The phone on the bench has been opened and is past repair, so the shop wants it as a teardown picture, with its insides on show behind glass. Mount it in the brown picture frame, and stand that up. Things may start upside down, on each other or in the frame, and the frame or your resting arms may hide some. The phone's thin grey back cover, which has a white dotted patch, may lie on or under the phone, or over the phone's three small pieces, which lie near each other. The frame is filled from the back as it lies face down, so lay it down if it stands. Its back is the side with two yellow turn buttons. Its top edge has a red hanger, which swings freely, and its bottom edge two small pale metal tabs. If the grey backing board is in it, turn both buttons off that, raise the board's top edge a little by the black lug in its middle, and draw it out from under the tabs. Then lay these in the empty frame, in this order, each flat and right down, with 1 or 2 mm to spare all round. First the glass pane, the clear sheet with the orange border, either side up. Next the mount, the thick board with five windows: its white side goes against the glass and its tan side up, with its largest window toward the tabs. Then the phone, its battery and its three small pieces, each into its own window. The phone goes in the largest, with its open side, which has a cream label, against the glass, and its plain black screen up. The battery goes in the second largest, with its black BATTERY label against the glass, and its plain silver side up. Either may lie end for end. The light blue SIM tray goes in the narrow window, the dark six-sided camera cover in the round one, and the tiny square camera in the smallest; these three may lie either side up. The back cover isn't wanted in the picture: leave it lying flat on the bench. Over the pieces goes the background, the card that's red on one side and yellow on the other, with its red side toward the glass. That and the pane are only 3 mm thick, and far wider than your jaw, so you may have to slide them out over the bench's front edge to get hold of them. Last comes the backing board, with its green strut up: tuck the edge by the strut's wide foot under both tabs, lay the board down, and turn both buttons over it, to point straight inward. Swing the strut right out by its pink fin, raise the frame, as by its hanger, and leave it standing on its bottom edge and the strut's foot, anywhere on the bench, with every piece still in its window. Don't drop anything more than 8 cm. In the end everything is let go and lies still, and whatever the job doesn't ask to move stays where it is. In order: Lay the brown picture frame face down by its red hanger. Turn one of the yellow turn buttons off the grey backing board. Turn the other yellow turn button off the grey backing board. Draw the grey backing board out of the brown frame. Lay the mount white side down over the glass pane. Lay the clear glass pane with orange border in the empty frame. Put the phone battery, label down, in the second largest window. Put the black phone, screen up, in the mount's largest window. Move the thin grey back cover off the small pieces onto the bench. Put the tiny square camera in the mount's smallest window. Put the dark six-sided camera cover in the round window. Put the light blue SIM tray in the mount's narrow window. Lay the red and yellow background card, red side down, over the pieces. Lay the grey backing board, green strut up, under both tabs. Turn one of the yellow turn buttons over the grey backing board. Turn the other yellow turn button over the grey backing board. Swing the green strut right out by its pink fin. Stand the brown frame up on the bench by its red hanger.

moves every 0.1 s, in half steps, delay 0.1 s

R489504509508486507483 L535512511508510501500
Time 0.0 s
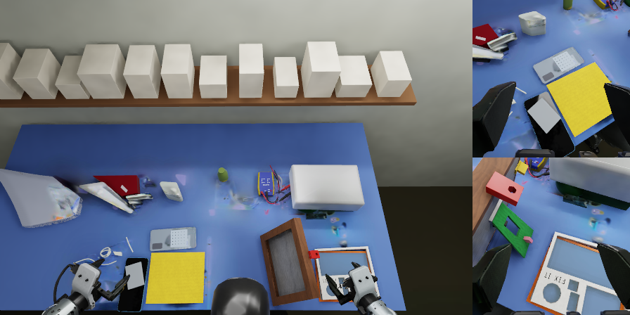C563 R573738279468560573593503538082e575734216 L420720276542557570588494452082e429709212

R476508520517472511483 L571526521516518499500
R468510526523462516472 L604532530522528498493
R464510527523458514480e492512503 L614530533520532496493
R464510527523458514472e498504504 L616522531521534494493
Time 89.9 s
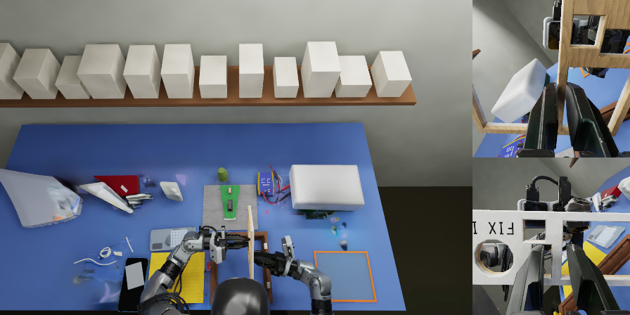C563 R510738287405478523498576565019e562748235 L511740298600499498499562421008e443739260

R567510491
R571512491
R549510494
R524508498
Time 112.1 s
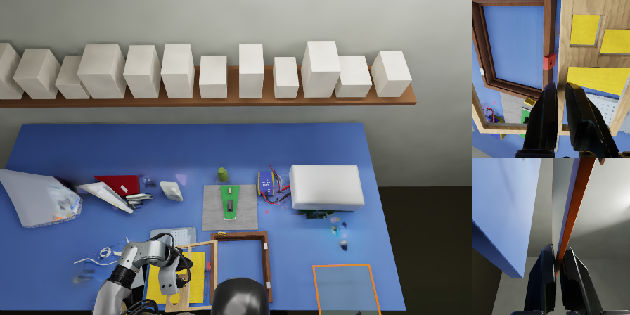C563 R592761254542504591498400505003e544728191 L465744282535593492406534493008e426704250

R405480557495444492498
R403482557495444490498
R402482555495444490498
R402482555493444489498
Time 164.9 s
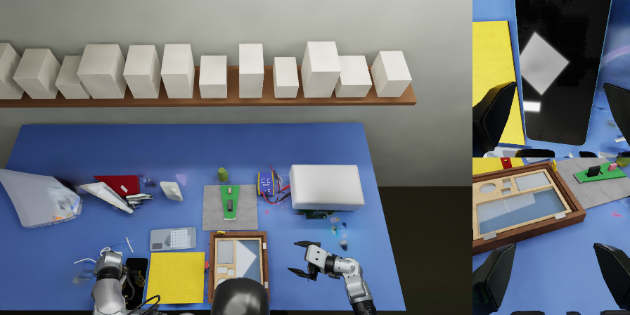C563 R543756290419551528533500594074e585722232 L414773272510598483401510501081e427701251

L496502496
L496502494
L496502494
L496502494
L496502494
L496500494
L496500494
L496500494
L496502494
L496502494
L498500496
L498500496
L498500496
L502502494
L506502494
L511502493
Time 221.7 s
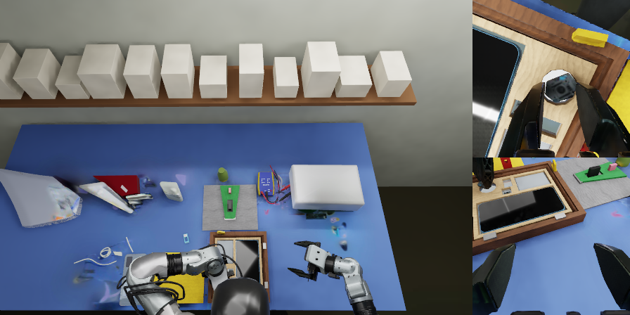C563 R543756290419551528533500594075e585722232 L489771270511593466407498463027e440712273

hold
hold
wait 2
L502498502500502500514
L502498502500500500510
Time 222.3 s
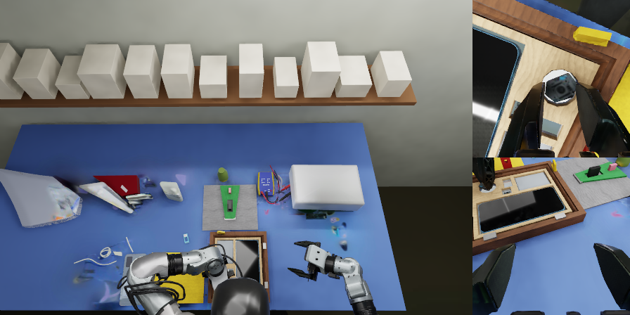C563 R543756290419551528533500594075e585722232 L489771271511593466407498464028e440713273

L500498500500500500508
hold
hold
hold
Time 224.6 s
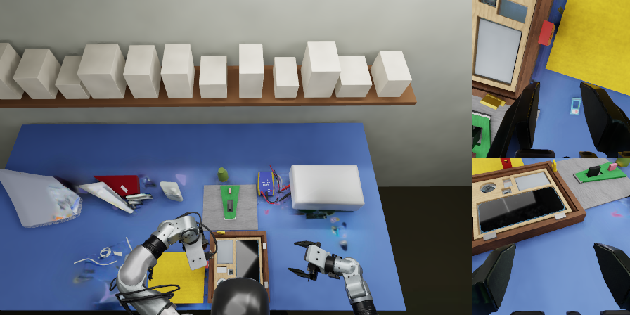C563 R543756290419551528533500594075e585722232 L465759300503598483405498470037e438705271

L426526577514504505500
L452548544510502503500
L470562524
L483544507
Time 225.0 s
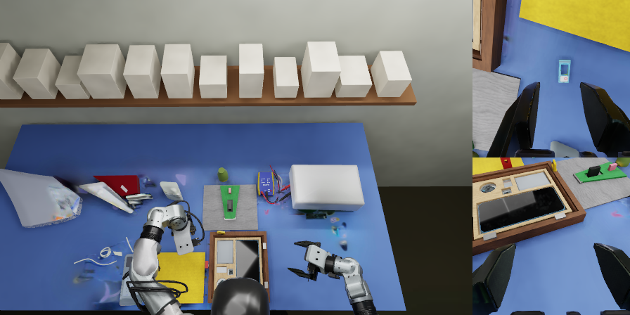C563 R543756290419551528533500594075e585722232 L456767309501599488404498472037e443709276

L494520506
L494502504
L494500502
L494500502
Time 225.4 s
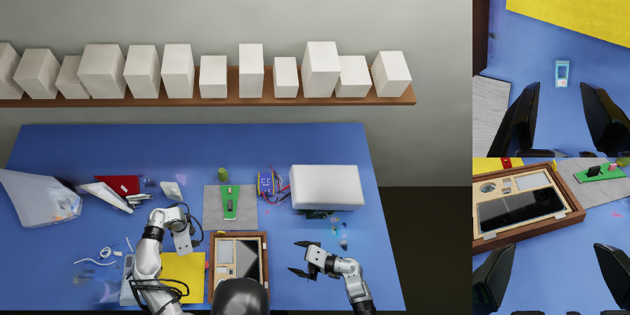C563 R543756290419551528533500594075e585722232 L456769310501599489404498472037e444711276

L494500502
L496500500
hold
hold
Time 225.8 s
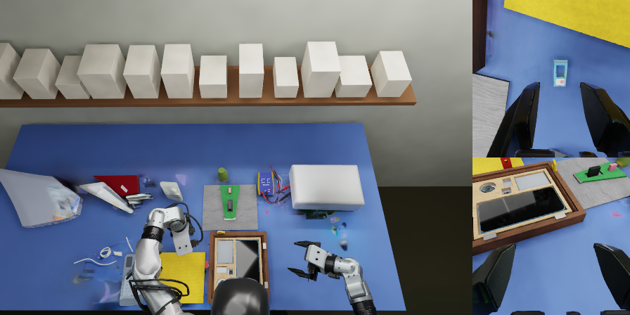C563 R543756290419551528533500594075e585722232 L456769310501599490404498472037e444711276

hold
L496500502
hold
hold
hold
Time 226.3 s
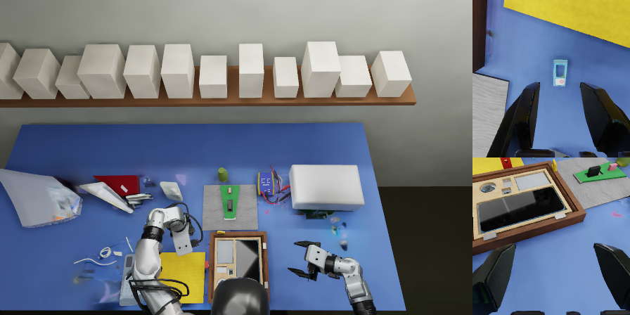C563 R543756290419551528533500594075e585722232 L456769310501599490404498472037e444711276

hold
L500524498
L500546496500498502500
L498546496
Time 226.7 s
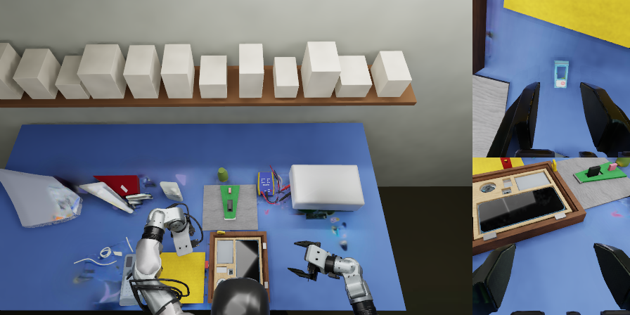C563 R543756290419551528533500594075e585722232 L456773309501599489404498472037e444712276

L498528502
L498516504
L500514502
L500508502
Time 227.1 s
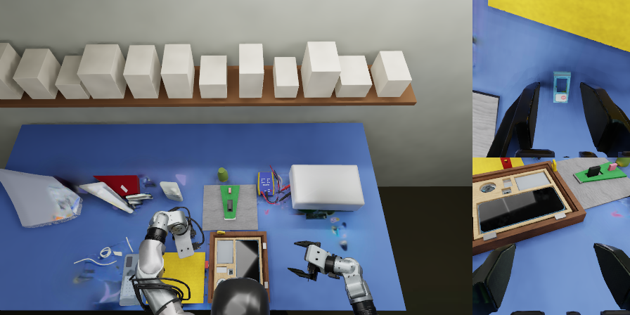C563 R543756290419551528533500594075e585722232 L456776309501599490404498471037e445715276

L498506498
L498506496
L498506496
L498506498
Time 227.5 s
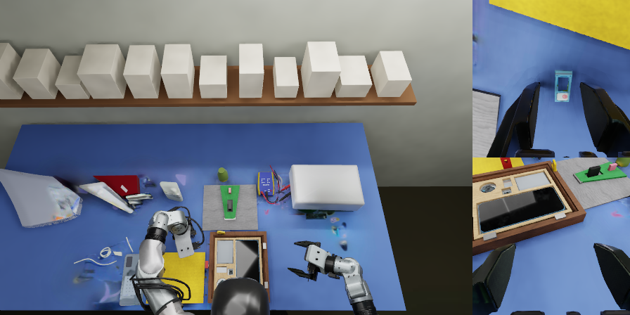C563 R543756290419551528533500594075e585722232 L456776309501599490404498471037e445715277

L496506498
L496506498
L498506496
L498506496
L498506496
L496506498
L496506498
L496506498
L498506496
L498506496
L498504496
L496500498
L498500498498500500464
L498502498498500500464
L498502496498500500478
L498502496498500502488
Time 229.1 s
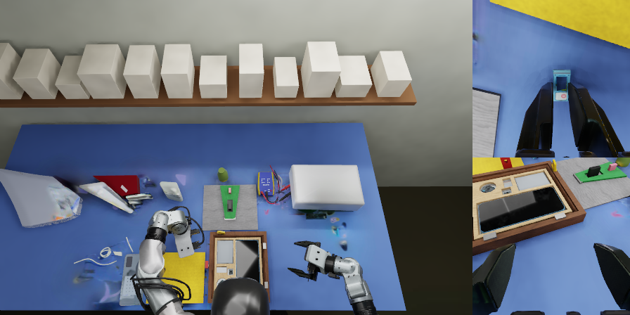C563 R543756290419551528533500594075e585722232 L456776310502599490404499471013e445715277

L498502498498500502488
L498502498498500502488
hold
hold
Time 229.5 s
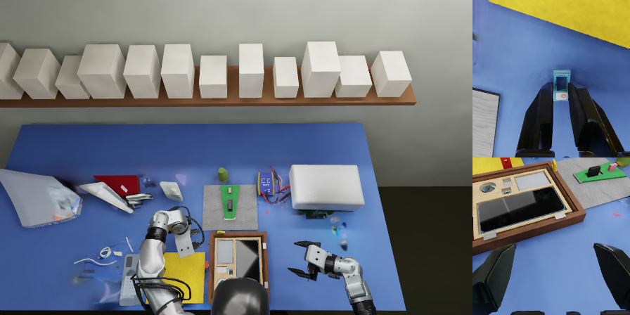C563 R543756290419551528533500594075e585722232 L456776310501599490404498471013e445715277

hold
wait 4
L500466498
L500430498
L506410498
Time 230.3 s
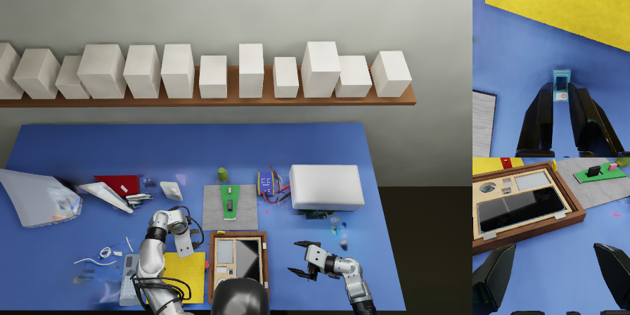C563 R543756290419551528533500594075e585722232 L454772309499599488405495470013e444713276

L512412499
L521436490502522496490
L529450484502544496490
L538470473500562496490
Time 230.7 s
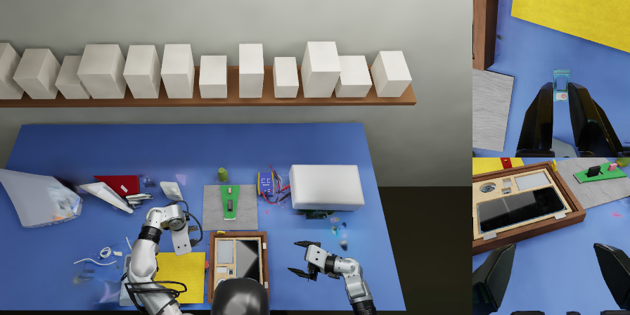C563 R543756290419551528533500594075e585722232 L457761307498599488402496480013e442707275

L540480469502566496490
L545488467502568496490e506480502
L544488471504570498490e510482505
L538492469504570500490
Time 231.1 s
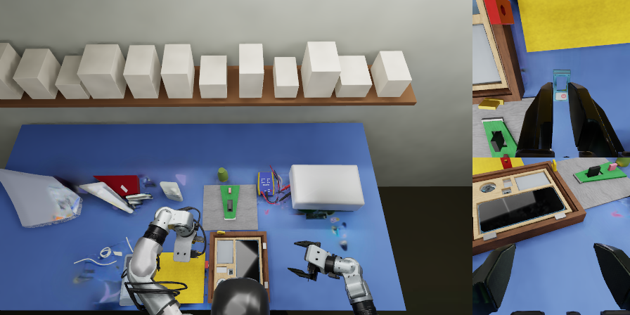C563 R543756290419551528533500594075e585722232 L464758302495599489402498519013e443705276

L541498465502570500490
L542492469502570498490
L542492469502570496490
L540492469502568496490
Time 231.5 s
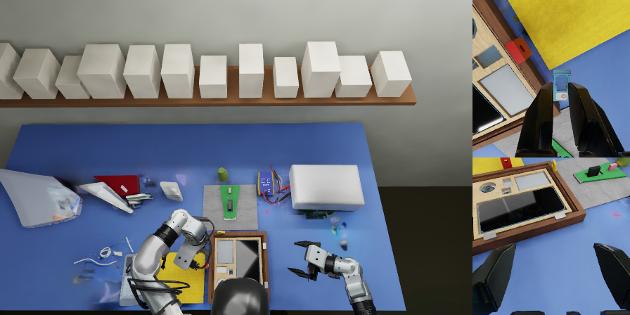C563 R543756290419551528533500594075e585722232 L472759295491599491418498557013e446705277

L542492471504568496490
L542492471504570498490
L540494471504570498490
L534496475506570500490
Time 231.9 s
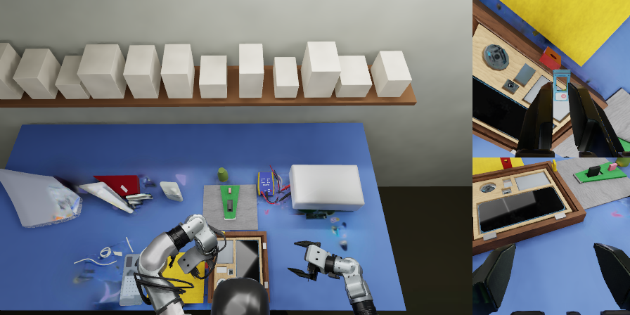C563 R543756290419551528533500594075e585722232 L480758289491599495447500585013e450705280

L534500471504568500490
L534500473504568500490
L536502475504568500490
L529516486506548498490
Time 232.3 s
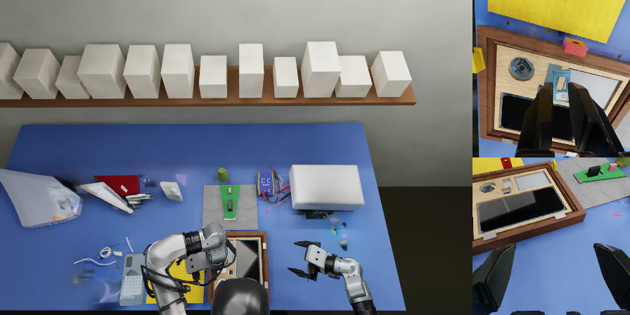C563 R543756290419551528533500594075e585722232 L486759282489599497486501599013e455702282

L520528496506530498490
L510546501504510496490
L506554504504506496490e504520502
L505534510506502496490e502502500
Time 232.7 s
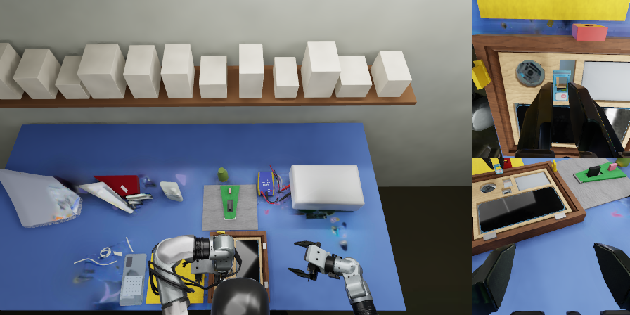C563 R543756290419551528533500594075e585722232 L488767280490599498497502600013e459705284

L505514510506502498490
L504502506
L504496506
L503494508
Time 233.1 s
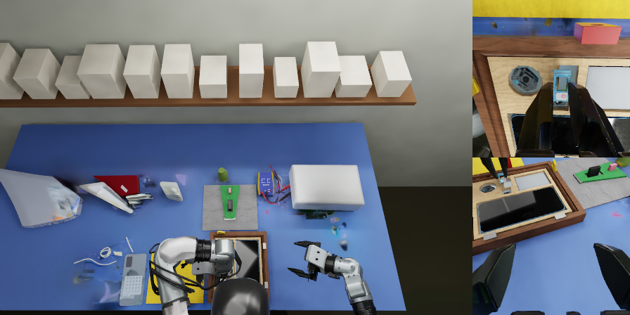C563 R543756290419551528533500594075e585722232 L488769280490599499498501600013e459705284

L503494508
L503494508
L503494508
L503494508
L503494508
L503494508
L503494508
L503494508
L503494508
L503494508
L504496506
L502496504
hold
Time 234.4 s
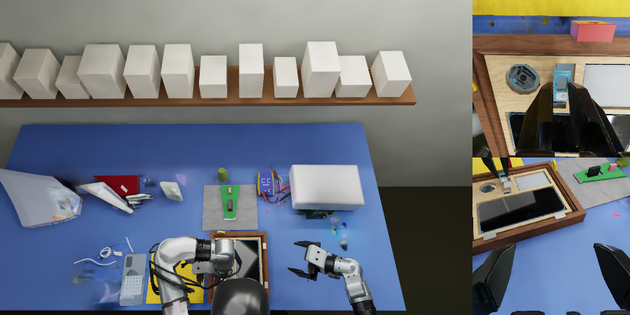C563 R543756290419551528533500594075e585722232 L489768281490600501498499600013e459705284

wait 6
L498506504
L493510508
L493516508
L496520504e502492500
L500514500e504486500
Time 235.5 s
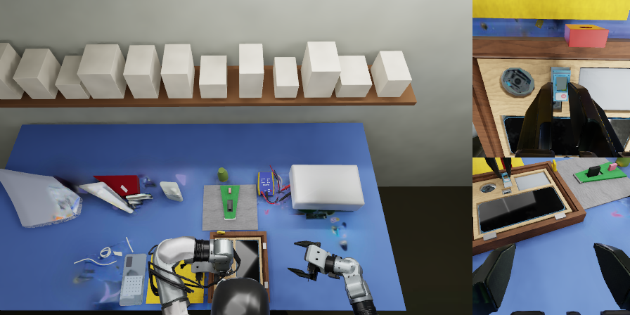C563 R543756290419551528533500594075e585722232 L488770283491600501498499600013e458706283

L498510498
L498508494
L500504498
L500504498
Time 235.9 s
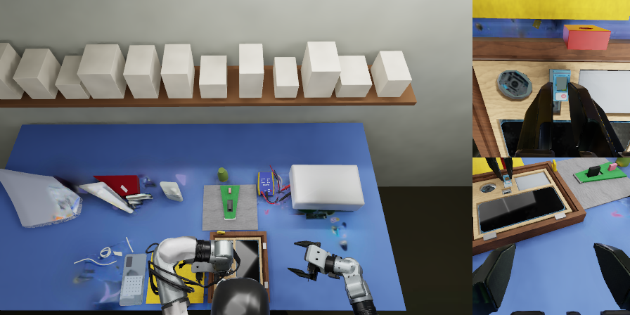C563 R543756290419551528533500594075e585722232 L488771283491600501498499600013e459704283

hold
hold
hold
hold
hold
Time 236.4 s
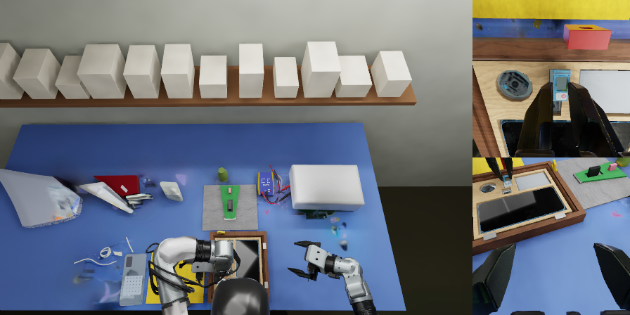C563 R543756290419551528533500594075e585722232 L488771283490600501499499600013e459704284

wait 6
L500500500500500500514
L500500500500500500512
L500500500500500500509
hold
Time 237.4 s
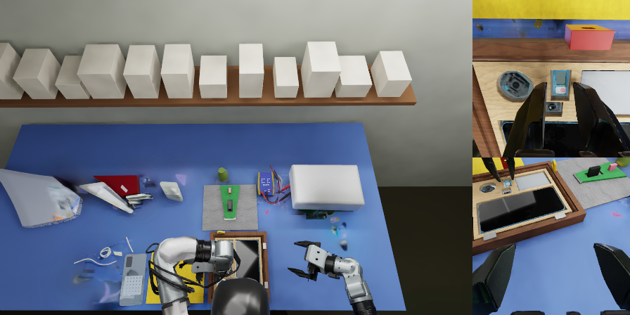C563 R543756290419551528533500594075e585722232 L488771282490600501499499600024e459704284

hold
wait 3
L500464500
L500430500
L500438498
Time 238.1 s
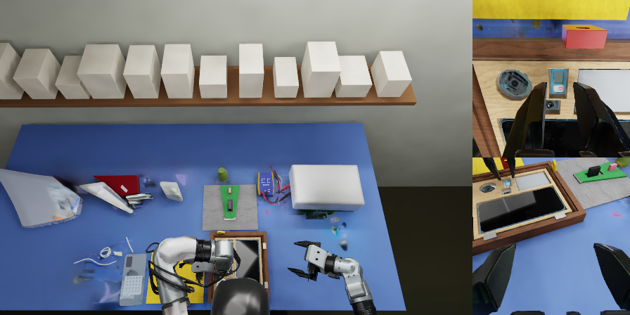C563 R543756290419551528533500594075e585722232 L488766284490599503499497600024e459702283

L499470492e498468494
L499494492e500484496
L498498498
hold
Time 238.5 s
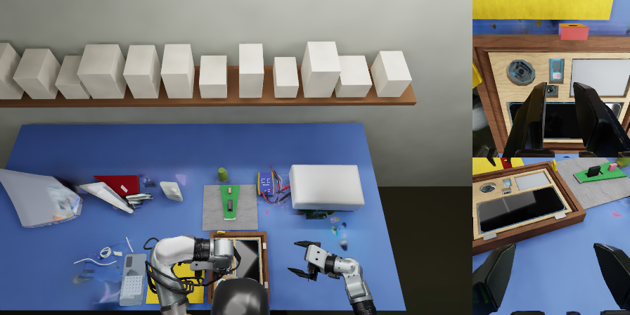C563 R543756290419551528533500594075e585722232 L488763283490600501499498600024e459697282

hold
hold
hold
hold
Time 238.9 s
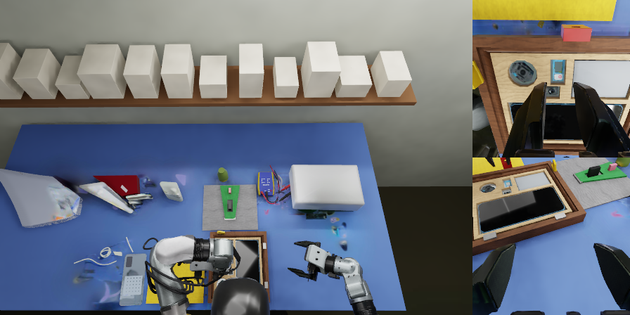C563 R543756290419551528533500594075e585722232 L488763283490600501499499600024e457696282

hold
L505482514509476483500
L508466529517450467500
L507454537519432457506
L509454535517430457506
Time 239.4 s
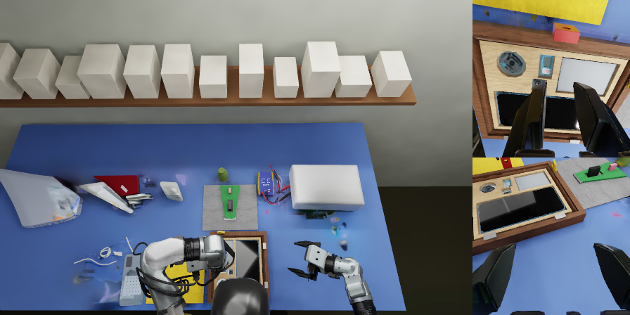C563 R543756290419551528533500594075e585722232 L487758288503600509474492596026e451694278

L507458535511426461506
L506462533507424462500
L506472527497422466500
L504478524491420465500
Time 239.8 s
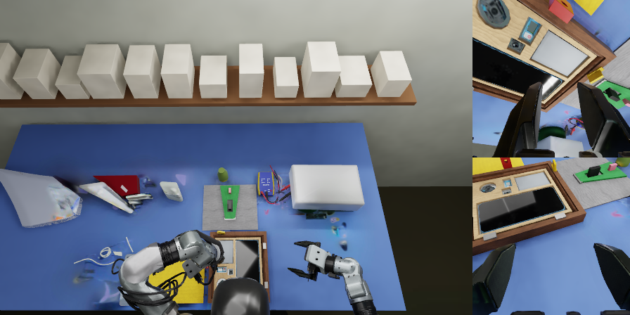C563 R543756290419551528533500594075e585722232 L487751294518596521433497574031e441693271

L507488519480420468505
L505492518476420468505
L501500510466422469505
L497502508462422471500
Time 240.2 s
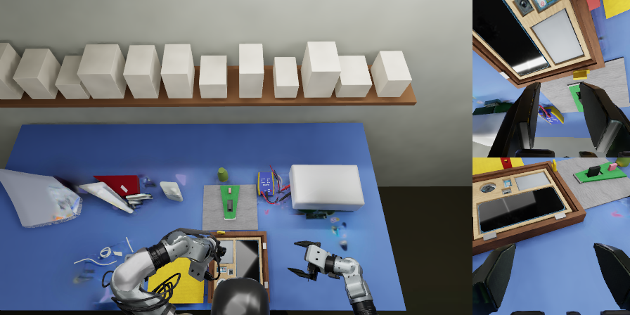C563 R543756290419551528533500594075e585722232 L487749297526595520408518536037e437693267

L496506506458424471500
L494506504456424471500
L488506503454424470500
L486504503454426472500
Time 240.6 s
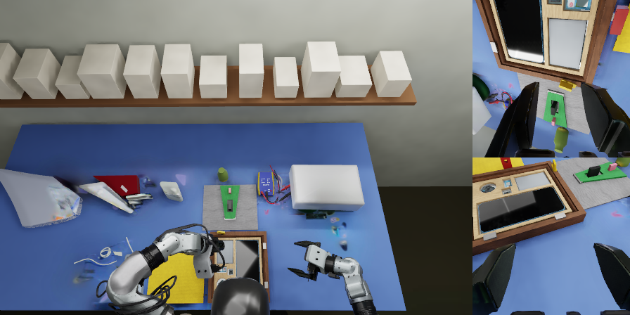C563 R543756290419551528533500594075e585722232 L485750297535593510408536487038e434695264

L480504502454428472506
L478504502454428470506
L474502504454426470500
L471502506454426470500
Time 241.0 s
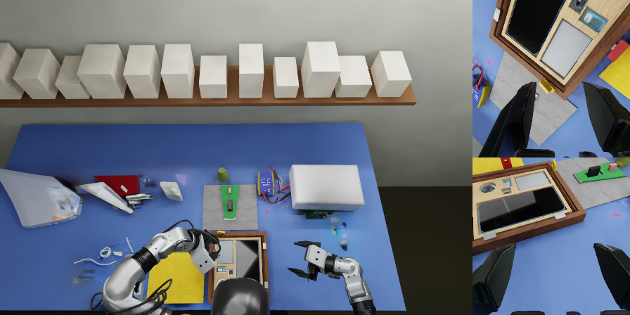C563 R543756290419551528533500594075e585722232 L480751298546589504430539440044e432697260

L467504508456426473500
L463506507458426473500
L459508507458424475500
L457512507458422475500
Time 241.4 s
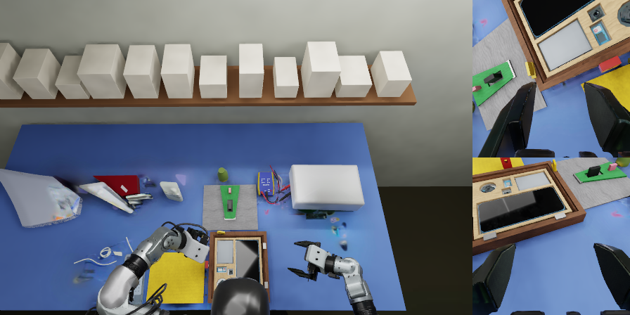C563 R543756290419551528533500594075e585722232 L473752299557582506470528409044e429698256

L452520504458422479500
L448526500457422481500
L442534494457422485500
L439540487457422487500
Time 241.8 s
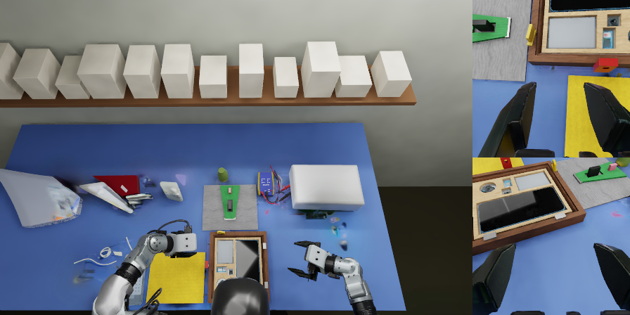C563 R543756290419551528533500594075e585722232 L465756298561578515517506402044e428698251

L439546479455424490500
L442548473454426494500
L460534477468452498500
L477520484484476499500
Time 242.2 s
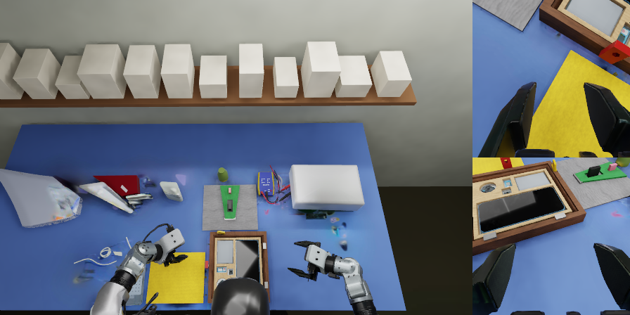C563 R543756290419551528533500594075e585722232 L455763295556580521555483418044e427699248

L490510493494494500500
L494506498
hold
hold
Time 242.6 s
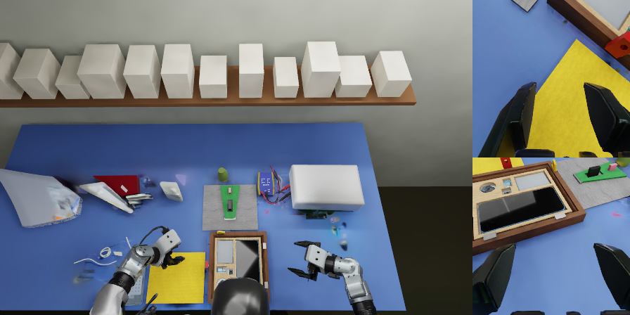C563 R543756290419551528533500594075e585722232 L454764294555581521557482420044e427699247

hold
hold
hold
hold
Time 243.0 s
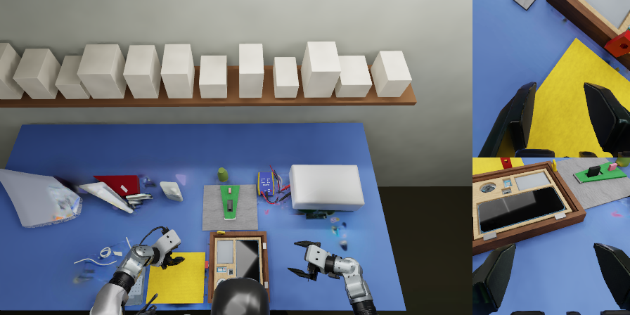C563 R543756290419551528533500594075e585722232 L454764294555581520557481420044e427699247

hold
hold
L500518500
L500536502
L498550502
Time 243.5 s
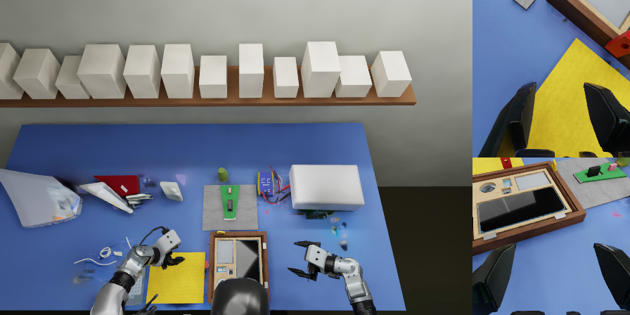C563 R543756290419551528533500594075e585722232 L454767294556581519556480420044e427700249

L496552504
L496538504
L496526504
L496514504
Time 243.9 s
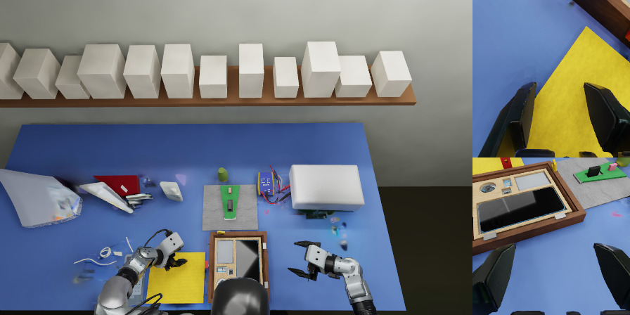C563 R543756290419551528533500594075e585722232 L454774294556581519556480420044e428702253

L496514500
L496508500
L496506498
L496504498
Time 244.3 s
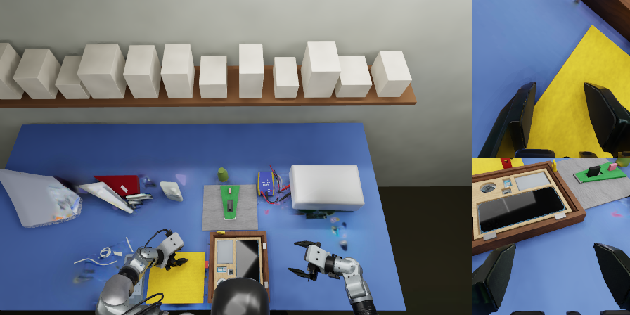C563 R543756290419551528533500594075e585722232 L455775294556580520556481420044e428703254

L496504496
L496504496
L496504496
L496504496
L496504496
L496504496
L496504496
L496504496
L496504496
L496504496
L496504496
L496502496
